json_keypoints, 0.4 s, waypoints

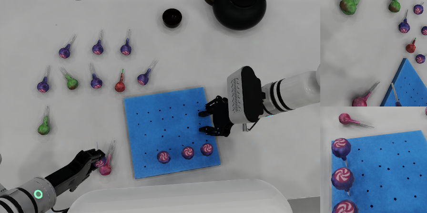R 316 -101 24, 6 58 -81, 100 -10 1, 31. L 231 136 108, 46 -49 -74, 53 -51 68, 23. Camera 103 20 774, 33 -3 -94, -8 -100 0
{"right": {"points": [308.9, -171.1, 121.5, 291.0, -98.7, 24.1, 341.7, -103.7, 24.4]}, "left": {"points": [175.7, 194.7, 196.8, 242.7, 124.7, 122.9, 220.0, 146.7, 93.9]}}

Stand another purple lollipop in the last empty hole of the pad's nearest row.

{"right": {"points": [307.4, -172.4, 119.2, 289.2, -100.9, 21.3, 339.5, -105.8, 21.4]}, "left": {"points": [218.9, 158.5, 208.2, 259.3, 81.5, 123.9, 229.8, 86.7, 111.3]}}
